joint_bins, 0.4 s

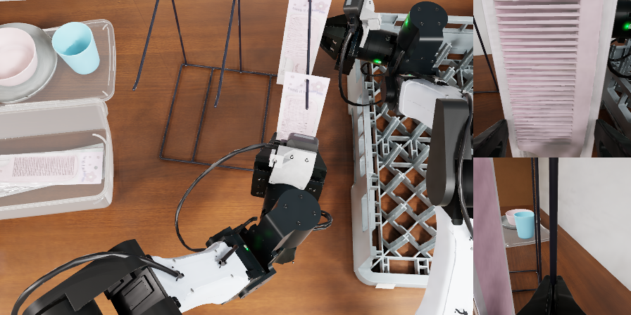R joints -4 136 85 50 -73 -3, 543 -125 172, 35 94 0, 93 -35 3, 4. L joints -58 107 47 44 -42 -11, 338 -84 157, 94 -26 -23, -26 -97 2, 60. Camera 32 25 892, 36 -2 -93, -5 -100 0

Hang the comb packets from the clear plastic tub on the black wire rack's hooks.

128 128 128 128 128 128 0 140 158 146 165 135 145 51
